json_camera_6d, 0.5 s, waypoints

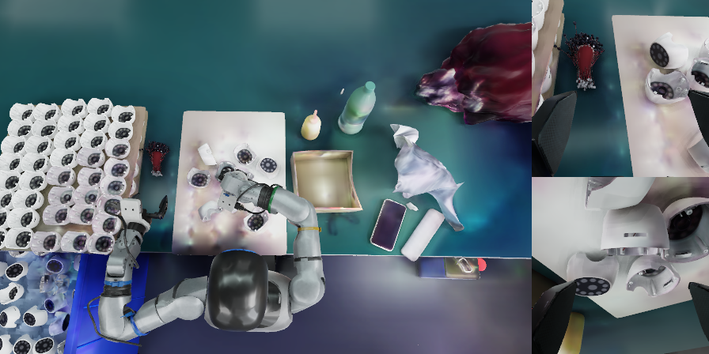R -75 7 1019, 8 -6 100, -90 -43 4, 81. L -334 60 940, 13 -73 67, 99 7 -11, 81. Camera 1087, -1 -29 -96
{"right": {"position": [-0.075, 0.007, 1.019], "rotation": [-0.425, 0.901, 0.089, -0.902, -0.430, 0.042], "gripper": 0.081}, "left": {"position": [-0.334, 0.060, 0.940], "rotation": [-0.034, -0.683, -0.730, 0.991, 0.072, -0.114], "gripper": 0.081}}

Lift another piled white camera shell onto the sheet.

{"right": {"position": [-0.076, 0.007, 1.018], "rotation": [-0.424, 0.901, 0.090, -0.902, -0.429, 0.043], "gripper": 0.081}, "left": {"position": [-0.338, 0.059, 0.937], "rotation": [-0.040, -0.676, -0.736, 0.992, 0.061, -0.110], "gripper": 0.082}}
